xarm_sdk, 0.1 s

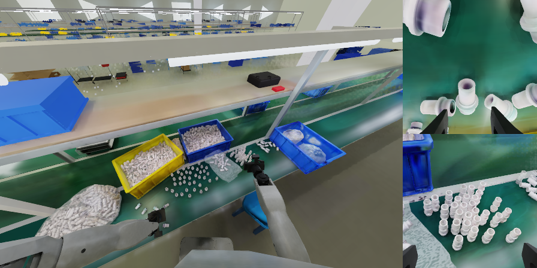R 600 -312 228, 89 -9 -44, -1 -99 16, 89. L 295 341 42, 39 12 -91, -27 96 1, 37. Base. Camera 157 61 980, 69 0 -72, 1 -100 1
right.set_servo_cartesian([600.0, -312.1, 228.3, 159.6, -61.8, 17.3])
right.set_gripper_position(840)
left.set_servo_cartesian([295.0, 341.0, 42.2, 179.6, 24.3, -164.6])
left.set_gripper_position(345)
base.move(0.0, 0.0, 0.0)

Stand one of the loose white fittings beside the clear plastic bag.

right.set_servo_cartesian([599.7, -312.0, 228.4, 159.7, -61.7, 17.2])
left.set_servo_cartesian([297.9, 338.5, 34.5, 179.7, 24.3, -164.6])
left.set_gripper_position(348)
base.move(-0.3, 0.2, 0.0)
